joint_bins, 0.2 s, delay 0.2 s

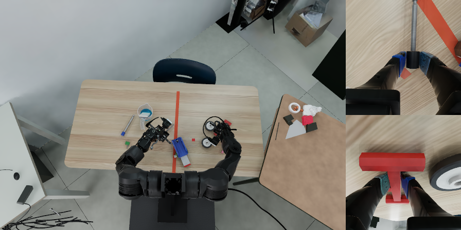R joints 46 31 -79 31 -75 26 29, 336 -290 13, 20 -15 -97, 58 81 0, 14. L joints -26 -19 50 63 -30 -9 44, 318 60 38, 32 -29 -90, -67 -74 0, 18. Camera -41 -6 1324, 35 1 -94, 2 -100 -1

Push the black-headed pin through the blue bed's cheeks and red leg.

128 128 128 128 128 128 128 0 128 129 128 126 128 128 127 0
